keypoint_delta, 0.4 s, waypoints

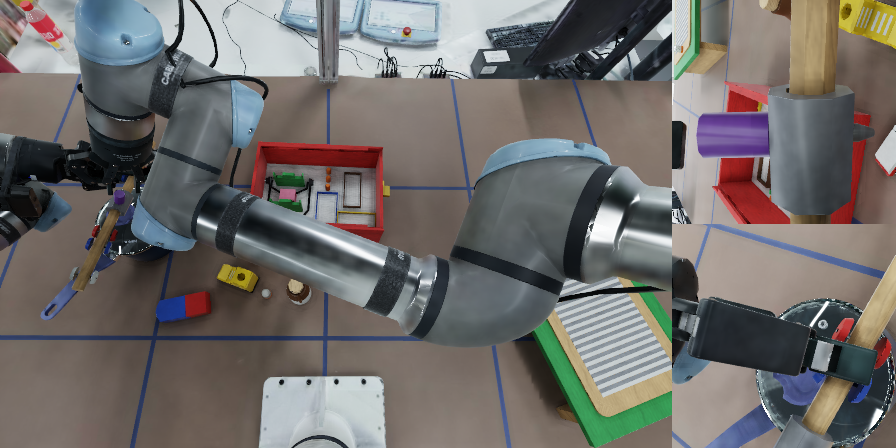R -366 497 261, -49 86 -12, 79 50 35, 36. L -401 566 323, 86 50 11, -49 87 -12, 23. Camera 788, 1 93 36, 100 -1 0

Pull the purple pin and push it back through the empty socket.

R479526494495498498502503502 L500500500512480503489520497
